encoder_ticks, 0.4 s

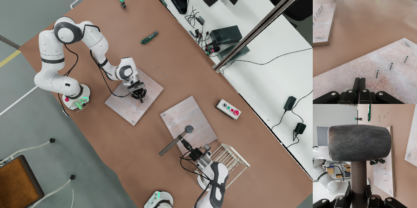R joints -35 -1 46 -147 89 107 -56, 385 -199 252, -6 96 -26, 4 -26 -97, 27. L joints 37 51 -60 -141 -40 158 135, 340 173 34, -28 -78 -56, -94 33 1, 5. Camera 325 -31 1357, 7 9 -99, 78 -62 0
1651,2039,2574,374,3059,3267,1406,27,2468,2627,1361,445,1598,3851,3581,5

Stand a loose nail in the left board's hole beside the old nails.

1651,2039,2574,374,3059,3267,1406,0,2469,2628,1361,446,1598,3849,3582,19
